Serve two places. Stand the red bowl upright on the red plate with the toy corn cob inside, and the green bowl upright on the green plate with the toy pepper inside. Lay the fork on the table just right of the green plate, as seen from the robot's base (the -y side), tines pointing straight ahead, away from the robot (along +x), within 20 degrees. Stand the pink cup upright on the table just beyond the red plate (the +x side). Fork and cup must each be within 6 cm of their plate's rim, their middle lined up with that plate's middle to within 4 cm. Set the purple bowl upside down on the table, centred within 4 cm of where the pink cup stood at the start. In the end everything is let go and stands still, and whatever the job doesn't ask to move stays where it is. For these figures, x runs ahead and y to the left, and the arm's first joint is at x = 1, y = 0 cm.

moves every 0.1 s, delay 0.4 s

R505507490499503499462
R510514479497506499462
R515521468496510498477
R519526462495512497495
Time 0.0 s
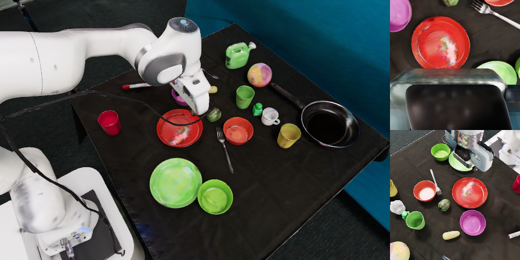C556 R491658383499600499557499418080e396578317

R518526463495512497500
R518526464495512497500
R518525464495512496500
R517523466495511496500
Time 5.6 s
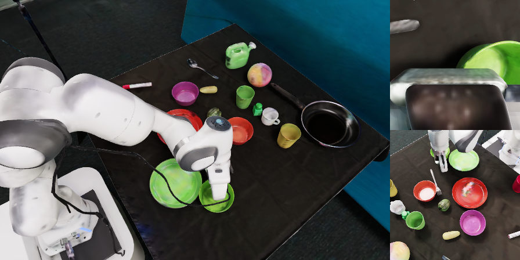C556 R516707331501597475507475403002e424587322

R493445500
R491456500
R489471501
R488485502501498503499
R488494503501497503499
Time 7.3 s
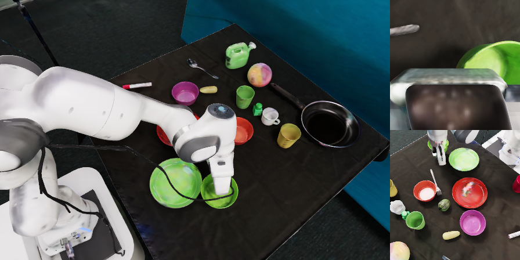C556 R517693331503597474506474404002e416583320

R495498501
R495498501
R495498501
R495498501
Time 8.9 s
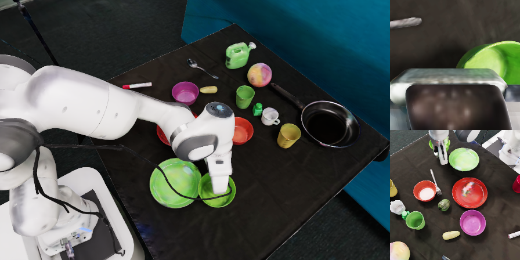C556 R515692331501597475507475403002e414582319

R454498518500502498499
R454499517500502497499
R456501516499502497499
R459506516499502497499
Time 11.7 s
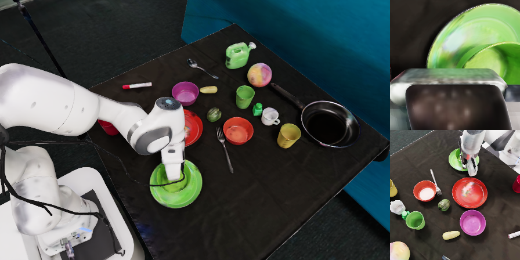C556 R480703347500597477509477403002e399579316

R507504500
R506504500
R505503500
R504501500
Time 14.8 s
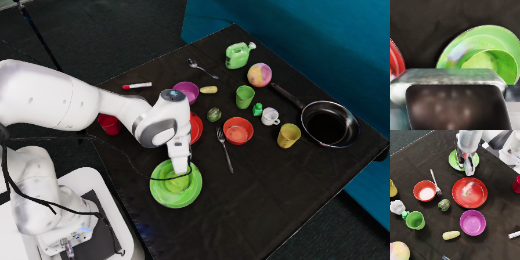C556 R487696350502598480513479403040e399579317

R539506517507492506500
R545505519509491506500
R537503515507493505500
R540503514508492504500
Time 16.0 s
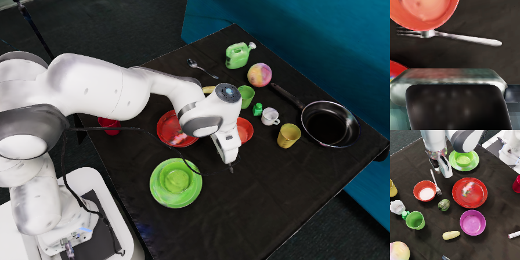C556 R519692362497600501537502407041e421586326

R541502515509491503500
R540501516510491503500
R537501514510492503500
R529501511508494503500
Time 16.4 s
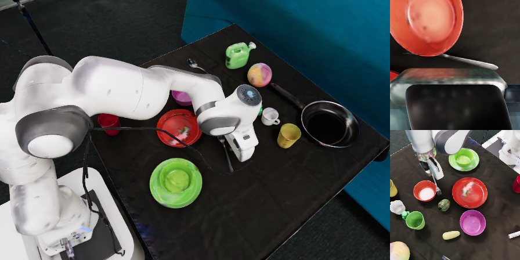C556 R530692364493600507543509410041e430591329

R525501510507494502500
R521500509507495502500
R518499509507495501500
R516499508507495501500
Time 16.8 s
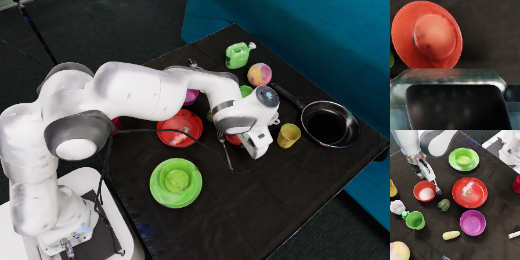C556 R541693368490599512549516414041e439598331

R515499507507496501500
R514499507506496501500
R514499506506496501500
R513499506506496501500
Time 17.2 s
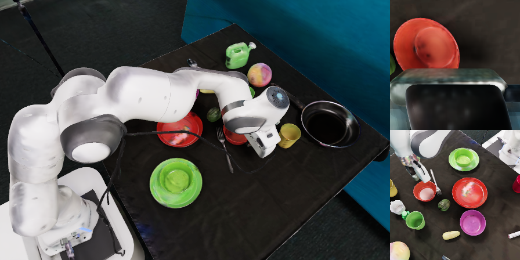C556 R545693369488598514551518416041e443602331

R511499505506497501500
R508499505506497501500
R506499504505497501500
R504499504505497501500
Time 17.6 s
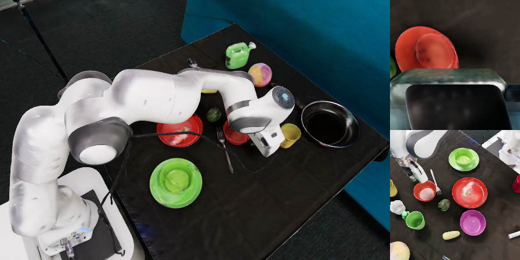C556 R548693370488598515553520417041e445604332

R503499503505498501500
R503499503505498500500
R503499503505498500500
R503498503505498500500
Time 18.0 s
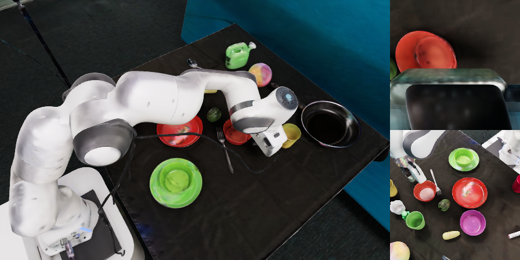C556 R549693371487598516553521418041e447605332

R503498503505498500500
R503498503505498500500
R503498503505498500500
R503498503505498500500
R503499502503498500500
R502500501
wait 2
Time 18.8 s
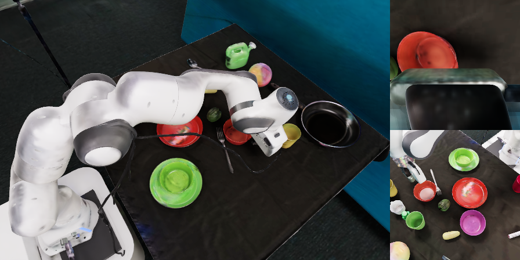C556 R550693371487597518553522418041e447606332

hold
hold
hold
R499513502
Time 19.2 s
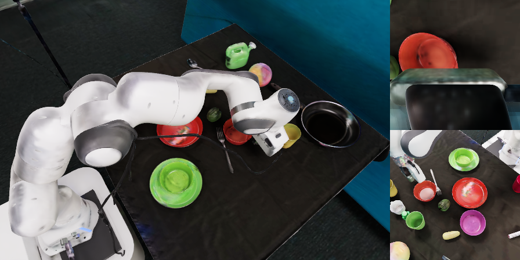C556 R550693371487597520555524420041e447606331

R498525504
R498532505
R498536505
R498532505
R497528505
R497516503500501498496
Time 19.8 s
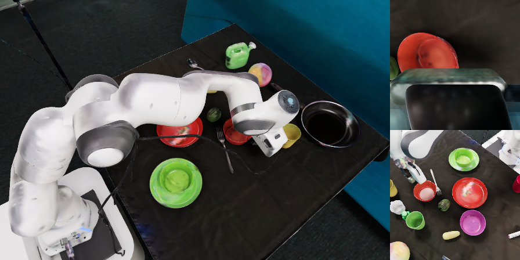C556 R550696372485597520555525420041e448607332

R497507501
R498501500500500498460
R498498500500500497462
R498498500500500497478
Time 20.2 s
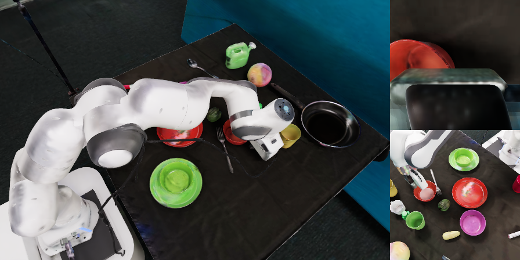C556 R550706373484597520554525420040e451611333

R498498500
R497498500
R497498500
R496484499
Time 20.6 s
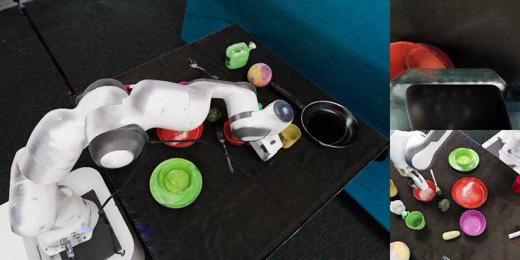C556 R550707374484597520555526420002e451612333

R496469499
R495457499
R494449498
R493460498
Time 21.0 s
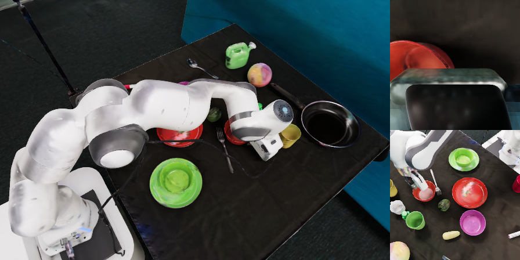C556 R550707374485597520555525420002e451611333

R494475496
R495490495498502501499
R496499495497502502499
R496501495497502502499
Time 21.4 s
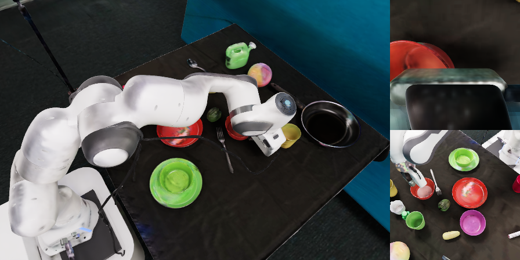C556 R550697374487597522556525421002e449608332

R497500495497503501499
R497500495497503501499
R497500495497503501499
R497500495497503501499
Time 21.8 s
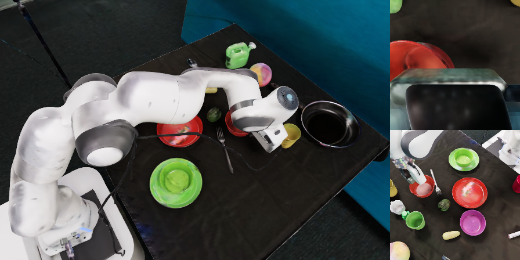C556 R550692375487597522557526422002e447606332

R497500495497503501499
R497500495497503501499
R497500496497502501499
R497500497
R498500498
R498500499
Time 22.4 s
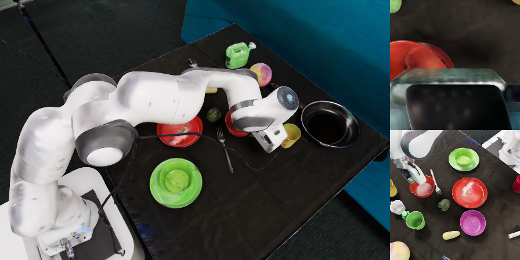C556 R550692374486597522555526421002e447606332

R498500499
R498500499
R498500499
R498499499
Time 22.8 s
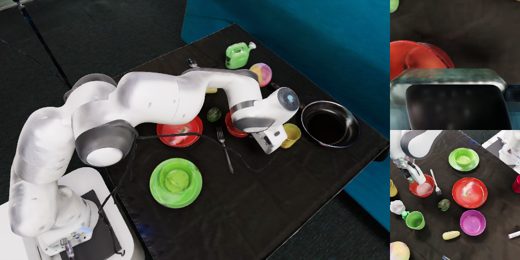C556 R550692374486597521554526420002e447606332

hold
hold
hold
hold
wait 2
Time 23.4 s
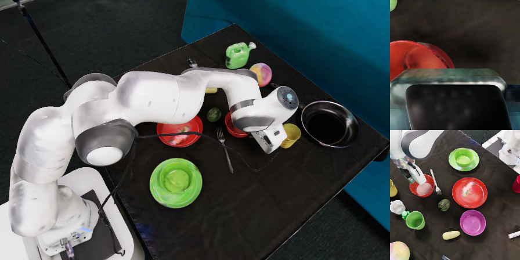C556 R549693374486597520554524420002e447606332

hold
R485499501
R471499503
R459499505
R452498506
R451498506
R450498505502500497499
R449499504502501497499
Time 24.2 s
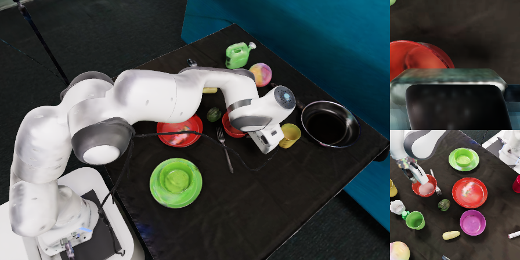C556 R545693374484597519554525420002e445604332

R451499505502501498499
R450499506502501498499
R451498507503501498499
R453498508503501498499
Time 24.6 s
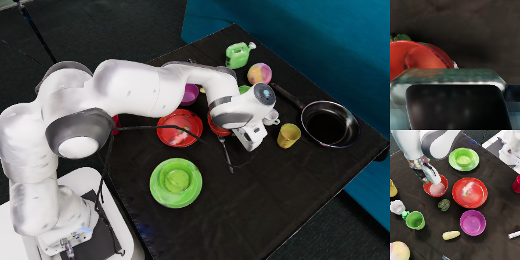C556 R531693376484597518555524420002e436596331

R453499508503502498499
R453499509503502497499
R454500509504502497499
R455504509504502498499
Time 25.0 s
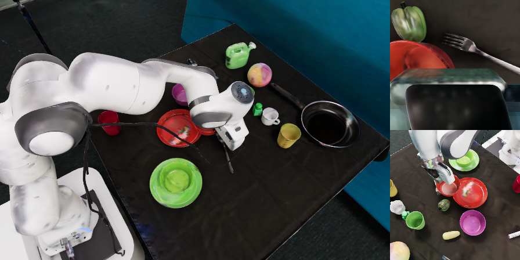C556 R517693377484597517555523420002e426589329

R459507508504502498499
R466508507503502498499
R478505507503502498499
R488508506503503498499
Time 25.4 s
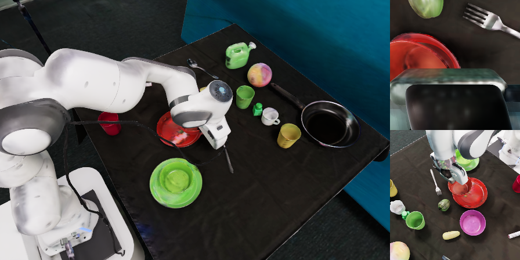C556 R502694379484597517556523420002e418585327

R496509507504503497499
R499511507504502498499
R501509507504502498499
R503509508504501498499
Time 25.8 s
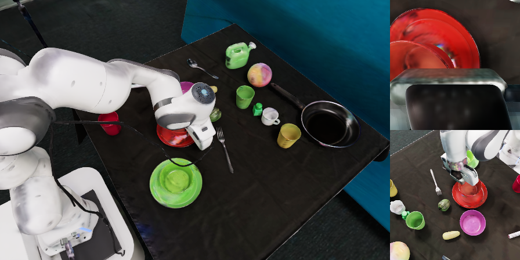C556 R492698379484597516556523420002e412583326

R505510508504501498499
R506511509504500498499
R507513509503500498499
R507514509503500498499
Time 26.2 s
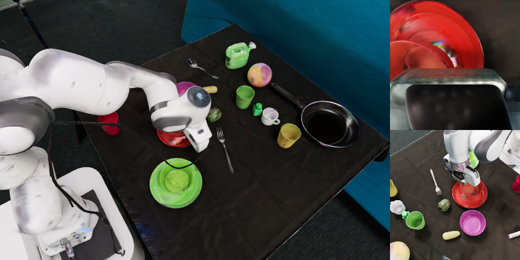C556 R489701379485597517555523419002e412583326

R507512509504500499499
R507509509504500499499
R508506509504499498499
R508504509504499498499
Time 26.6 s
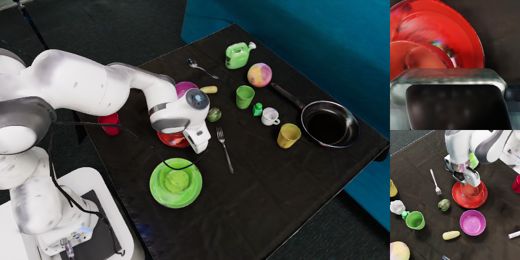C556 R489702379485597517554522419002e413583326

R508503509504499498499
R508503509504499498499
R508503509504499498499
R507503509504499498499
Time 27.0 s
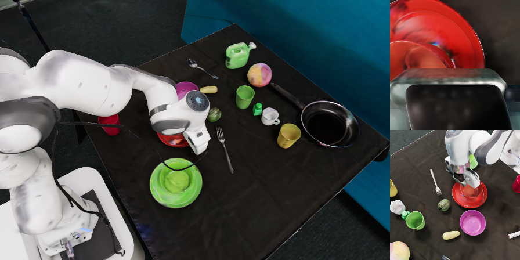C556 R489704379485597517554523419002e414583327

R507503509504499498499
R507503509504499498499
R507503509504499498499
R507503509504499498499
R507503507
R506503505
R505502502
R505500502
R505499502
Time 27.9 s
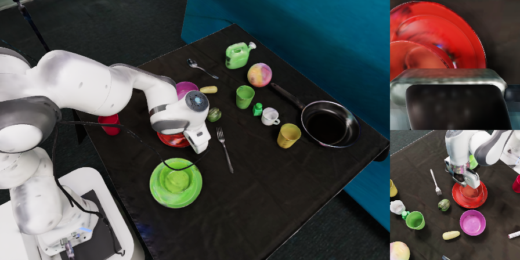C556 R490705380486597519555524420002e414584327

R505499502
R505499502
R505499502
R505499501
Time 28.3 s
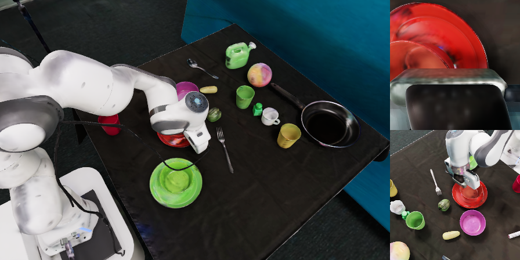C556 R490705381487597520555524420002e415584328

R504499501
R502500500
hold
hold
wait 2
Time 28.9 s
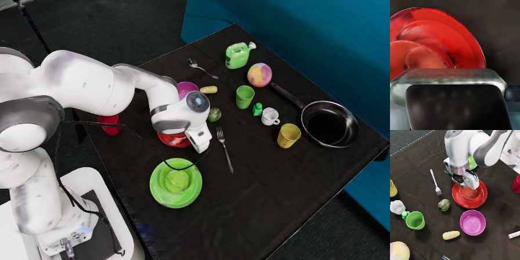C556 R491705381487597520555524420002e415584328

R499499500500500501527
R499499500500500501527
R499499499500500501517
R499500499
hold
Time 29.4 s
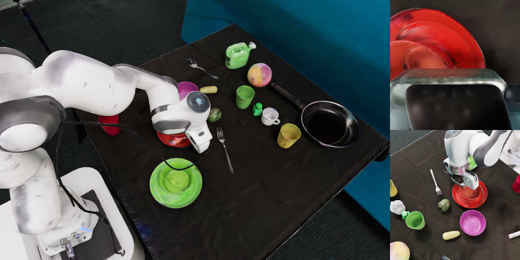C556 R491705381487597520555524420006e415584328

hold
hold
R501485497
R503470494
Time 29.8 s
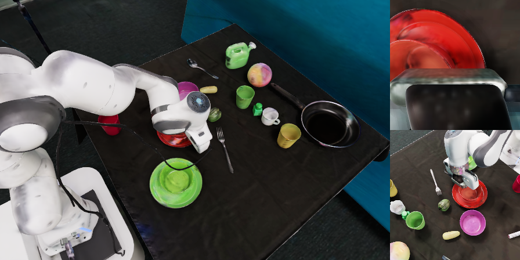C556 R491705381487597520555524420027e415584328

R515460504495497497540
R524454515490493493540
R529463524489493492537
R531476531490495493518
R532490534491496495507
R525501525492498497500
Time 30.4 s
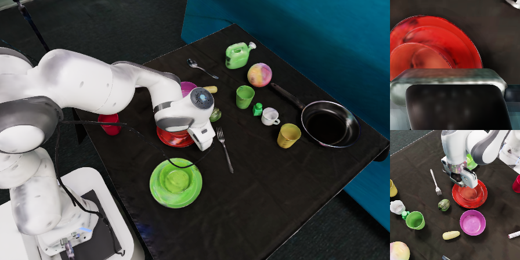C556 R494700382487597519557523421052e415584327

R528507525492498497500
R528507524492498497500
R528504524492498496500
R525502523493499496500
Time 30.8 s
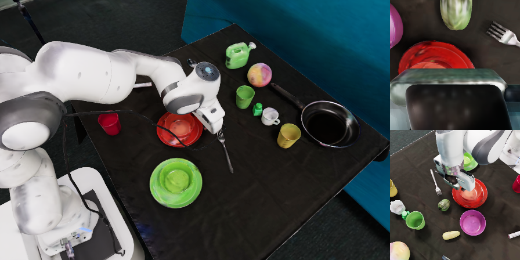C556 R503690390493599512564514424079e417585329

R519500518494500497500
R516500514494500497500
R514499511494500497500
R512499509494500497500
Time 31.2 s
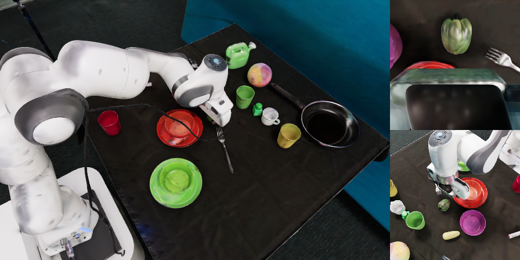C556 R510692397495600508567509426079e423589334

R511499509494501497500
R510499508494501497500
R509500507494501497500
R509500507494501497500
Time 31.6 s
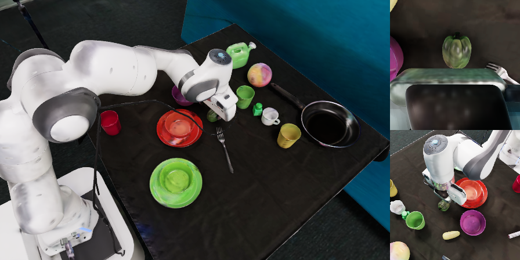C556 R515692402497600506569507428079e427592337

R508500506494501497500
R507499503494501498500
R505499501495502498500
R504499500495502498500
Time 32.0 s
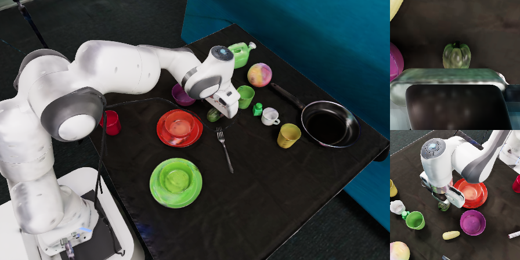C556 R517692404498600505570505428079e429594338

R503499499495502497500
R502499498495502498500
R502498498495502498500
R502498499495502498500
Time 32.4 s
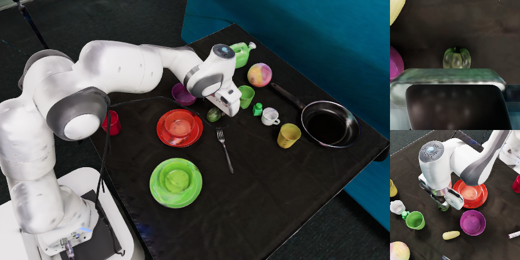C556 R518693405498600504570505429079e430595339

R502498499496502497500
R502499499496502497500
R502499499496502497500
R502499499496502497500
R502499499496502497500
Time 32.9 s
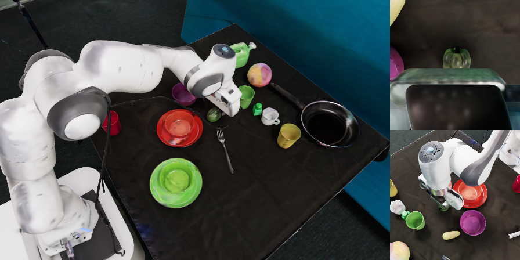C556 R519693405498600504570504429079e431595340

R502499499496502497500
R502499499496501498500
hold
hold
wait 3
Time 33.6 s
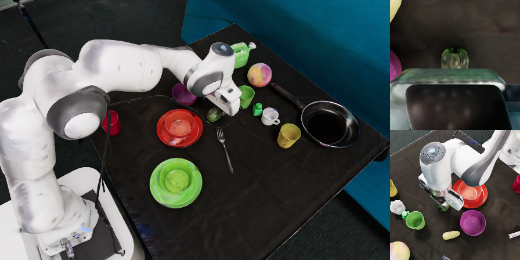C556 R519692405500600501569501428079e430595340

hold
R499514500
R499528500
R500536500
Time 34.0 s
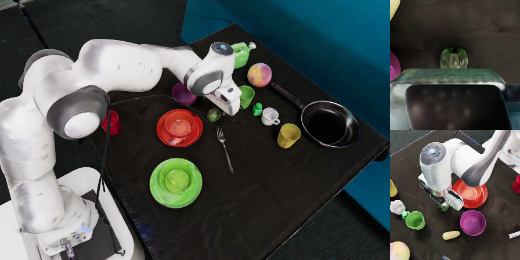C556 R519692405500600500569500428079e430595340

R501540500
R501536499
R500531499
R499517499502500498495
